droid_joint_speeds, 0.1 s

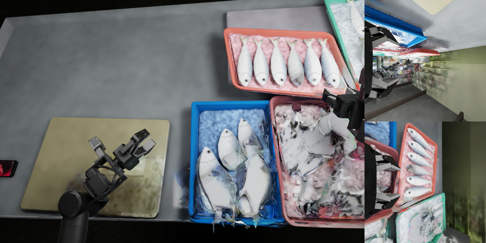R joints -30 -58 14 -102 -82 51 -29, 589 -384 238, 82 1 -58, 1 -100 0, 60. L joints 11 34 12 -108 131 43 8, 443 210 223, 70 -71 0, 0 0 100, 77. Camera 149 6 959, 43 12 -90, 5 -99 -11

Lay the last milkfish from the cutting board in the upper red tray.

done
